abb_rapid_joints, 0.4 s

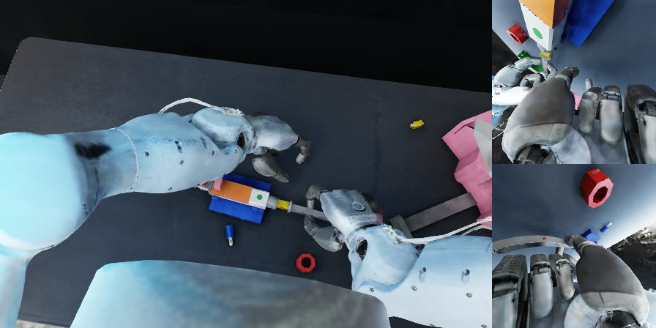R joints 107 -42 -61 116 -77 -44 -40, 366 -127 35, 12 36 -93, -96 27 -2, 10, tips -48 -85 193, -46 -99 194, -27 -76 98, -7 -80 92, 11 -87 83. L joints 97 -2 -51 61 -48 -12 12, 458 -100 32, -27 -38 -88, 89 -44 -8, 27, tips -47 78 196, -47 114 196, -22 76 100, -3 78 94, 16 85 83. Camera 201 -15 773, 33 2 -94, 5 -100 0
T_ROB_R: MoveAbsJ [106.9,-42.0,-61.5,116.2,-77.0,-43.8,-39.6], vmax, fine, tool0;
T_ROB_R: g_MoveTo 9.5;
T_ROB_R: Set_thumb [-48.3,-84.6,192.9];
T_ROB_R: Set_index [-45.6,-99.5,193.6];
T_ROB_R: Set_middle [-27.3,-75.6,98.1];
T_ROB_R: Set_ring [-7.1,-79.8,92.3];
T_ROB_R: Set_little [10.6,-87.4,83.4];
T_ROB_L: MoveAbsJ [96.6,-2.4,-51.4,61.5,-48.2,-11.9,12.2], vmax, fine, tool0;
T_ROB_L: g_MoveTo 27.4;
T_ROB_L: Set_thumb [-47.5,78.2,196.4];
T_ROB_L: Set_index [-46.6,113.7,196.3];
T_ROB_L: Set_middle [-22.1,75.8,99.6];
T_ROB_L: Set_ring [-2.7,77.8,94.5];
T_ROB_L: Set_little [15.8,84.7,83.4];

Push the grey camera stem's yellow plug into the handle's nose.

T_ROB_R: MoveAbsJ [108.9,-35.1,-64.6,115.8,-71.6,-48.5,-39.4], vmax, fine, tool0;
T_ROB_R: g_MoveTo 0.0;
T_ROB_R: Set_thumb [-48.4,-84.4,193.0];
T_ROB_R: Set_index [-45.9,-100.3,194.0];
T_ROB_L: g_MoveTo 29.5;
T_ROB_L: Set_thumb [-47.3,78.4,196.3];
T_ROB_L: Set_index [-46.5,113.5,196.3];
